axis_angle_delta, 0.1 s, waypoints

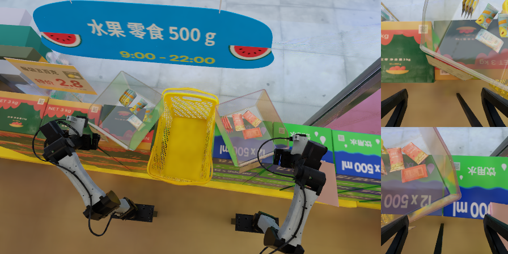R 288 -361 421, 56 3 -83, 2 -100 -2, 98. L 284 485 422, 54 0 -84, -2 -100 -1, 98. Camera 0 4 1408, 35 4 -94, 9 -100 -1

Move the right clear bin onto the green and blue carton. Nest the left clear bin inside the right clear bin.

right position: 1.0 -0.5 1.3; rotation: 0.27 -0.80 0.53 17.5
left position: 2.8 1.3 0.5; rotation: -0.32 -0.80 -0.51 19.2
